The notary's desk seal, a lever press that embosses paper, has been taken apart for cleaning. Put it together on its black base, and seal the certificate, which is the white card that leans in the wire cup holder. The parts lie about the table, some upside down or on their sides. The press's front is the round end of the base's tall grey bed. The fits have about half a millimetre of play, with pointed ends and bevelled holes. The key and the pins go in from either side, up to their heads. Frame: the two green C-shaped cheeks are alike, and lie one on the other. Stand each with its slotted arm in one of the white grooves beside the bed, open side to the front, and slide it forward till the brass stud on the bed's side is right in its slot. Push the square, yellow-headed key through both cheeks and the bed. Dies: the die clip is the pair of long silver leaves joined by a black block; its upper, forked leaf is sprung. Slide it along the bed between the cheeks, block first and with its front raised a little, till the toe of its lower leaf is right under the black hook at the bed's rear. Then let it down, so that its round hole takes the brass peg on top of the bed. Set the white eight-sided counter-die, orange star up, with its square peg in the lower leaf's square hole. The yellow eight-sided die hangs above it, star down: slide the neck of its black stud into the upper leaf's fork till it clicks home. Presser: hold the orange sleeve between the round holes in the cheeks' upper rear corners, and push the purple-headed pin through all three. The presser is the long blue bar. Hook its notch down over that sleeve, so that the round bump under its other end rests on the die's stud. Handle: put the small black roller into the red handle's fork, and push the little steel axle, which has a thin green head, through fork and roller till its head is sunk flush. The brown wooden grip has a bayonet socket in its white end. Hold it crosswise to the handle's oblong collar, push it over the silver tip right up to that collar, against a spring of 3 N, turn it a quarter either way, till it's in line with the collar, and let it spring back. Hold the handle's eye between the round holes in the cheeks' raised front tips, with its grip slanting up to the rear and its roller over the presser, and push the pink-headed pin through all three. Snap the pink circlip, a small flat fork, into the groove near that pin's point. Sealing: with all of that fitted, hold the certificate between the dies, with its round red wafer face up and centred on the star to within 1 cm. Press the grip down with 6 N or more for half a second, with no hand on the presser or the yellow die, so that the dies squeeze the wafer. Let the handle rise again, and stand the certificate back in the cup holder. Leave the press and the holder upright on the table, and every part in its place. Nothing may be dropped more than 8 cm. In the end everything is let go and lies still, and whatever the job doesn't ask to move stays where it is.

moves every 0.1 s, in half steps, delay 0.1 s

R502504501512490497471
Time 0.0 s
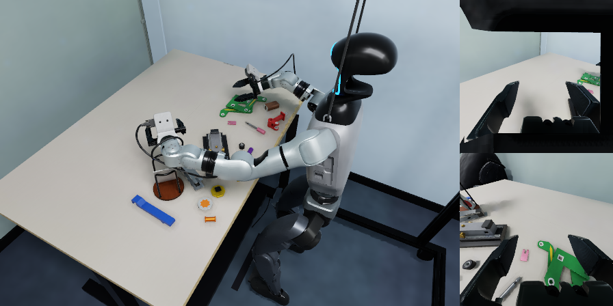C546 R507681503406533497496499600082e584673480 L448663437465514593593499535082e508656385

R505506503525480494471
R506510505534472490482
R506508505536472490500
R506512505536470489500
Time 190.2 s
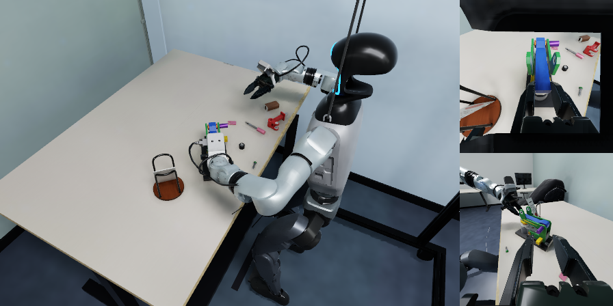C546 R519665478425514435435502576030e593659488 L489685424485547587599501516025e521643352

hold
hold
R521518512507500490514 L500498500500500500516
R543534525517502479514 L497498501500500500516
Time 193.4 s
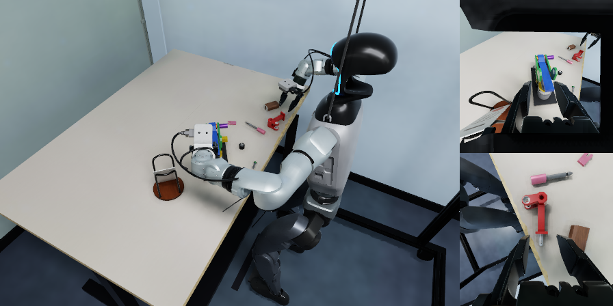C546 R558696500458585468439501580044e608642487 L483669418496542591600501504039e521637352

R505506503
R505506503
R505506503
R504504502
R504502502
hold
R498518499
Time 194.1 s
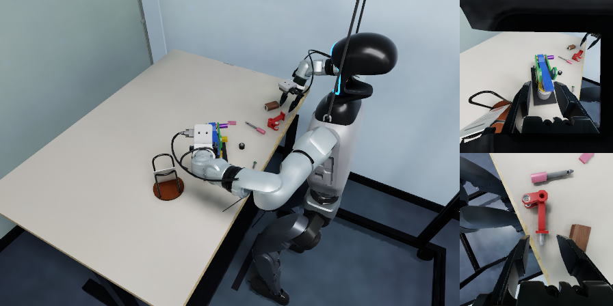C546 R559697500459585468440501580044e608643487 L483669418496542591600501504039e521637352

R494530495
R494534495
R496530498
R496524498
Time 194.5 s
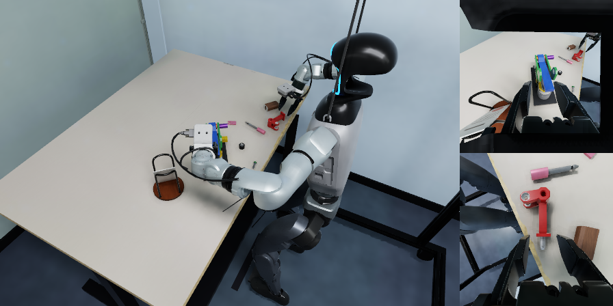C546 R558701499459585467440502580044e608646487 L483669418496542591600501504039e521637352

R496520498
R500512500
R498512499
R496512498
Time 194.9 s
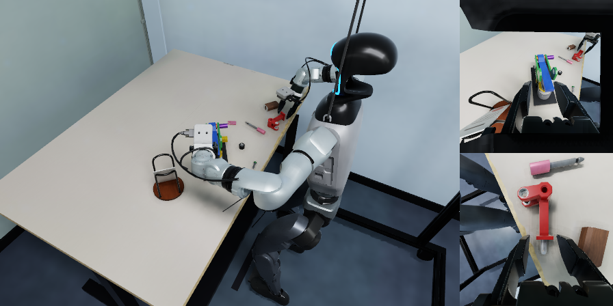C546 R557705499459585468440502580044e607649487 L483669418496542591600501504039e521637352

R495510497
R496508500
R496510500
R496508498
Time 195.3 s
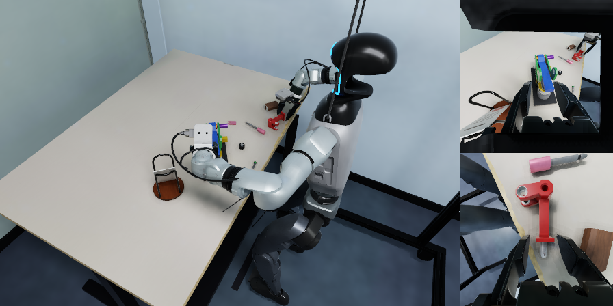C546 R557707498459585468440502580044e607650487 L483669418496542591600501504039e521637352

R498504499
R498500499500500500460
R498500499500500500460
R498498499500500500470
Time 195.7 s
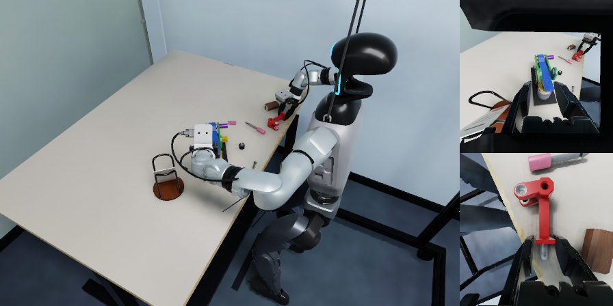C546 R557708498459586468440502580028e607651487 L483669418496542591600501504039e521637352

R498498499500500500477
R499500502500500500477
R499500502500500500477
hold
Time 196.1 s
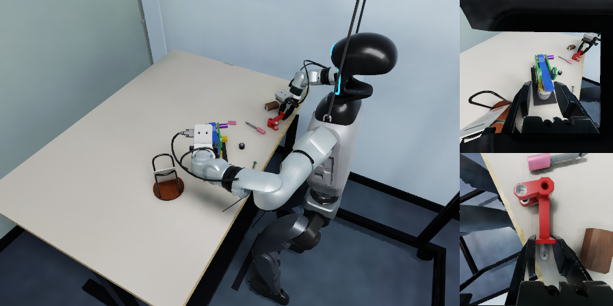C546 R557708499459586468440502580024e606651487 L483669418496542591600501504039e521637352

hold
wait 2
R500488500 L526514501
R501476498 L554528503498498499500
R500476500 L553522505
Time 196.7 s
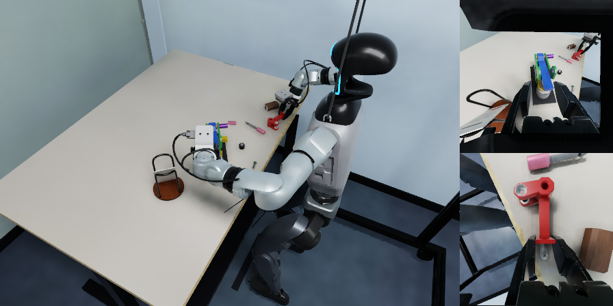C546 R557707499460586469440501580024e606651487 L485671417495543590600500505039e522636351

R489470495497500505490 L553522519
R486466493494500508490 L552532527501498503500
R484458492494500508490 L564546528497498501500
R487470494495500506490 L544532519
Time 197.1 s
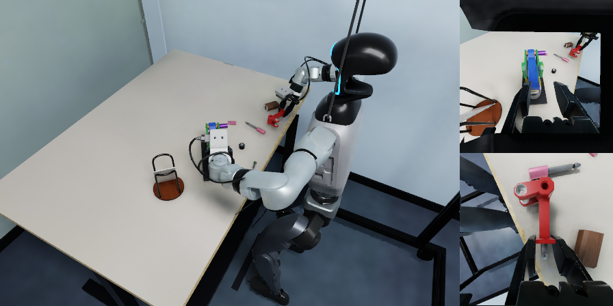C546 R556703498458585468440501580024e607648487 L495676420494543590600500507039e525634350

R476466486490500513490 L540534523496500500500
R462460477484500519490 L543542531
R449448471481500526490 L554556539494500499500
R462462477486498520490 L539540525495500502500
